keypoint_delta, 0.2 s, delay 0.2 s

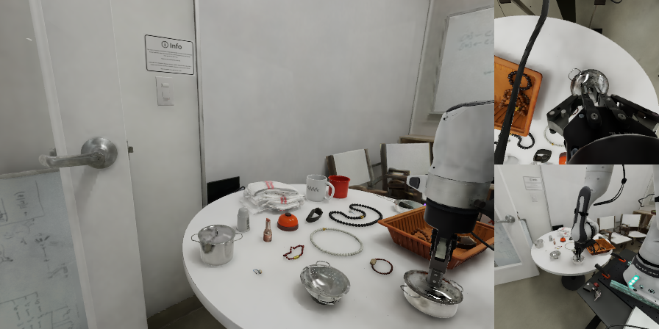R 381 342 432, 0 100 0, -65 0 -76, 15. Camera 403, 0 25 97, 100 -1 0

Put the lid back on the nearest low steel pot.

R498501501492500491507500509
